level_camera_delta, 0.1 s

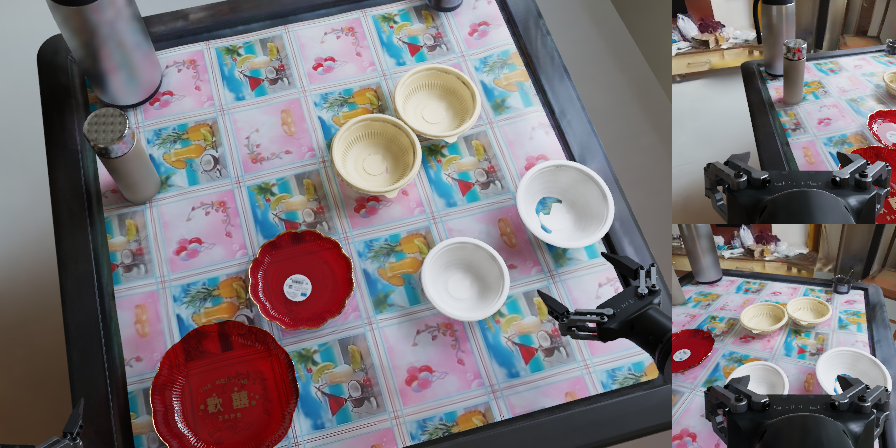R 306 840 283, -41 58 71, 87 1 50, 102. L -358 834 120, 2 57 82, 100 -1 -2, 102. Camera 1038, 0 92 38, 100 0 0

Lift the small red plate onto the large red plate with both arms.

R495503501498500500460 L504503503498500499460
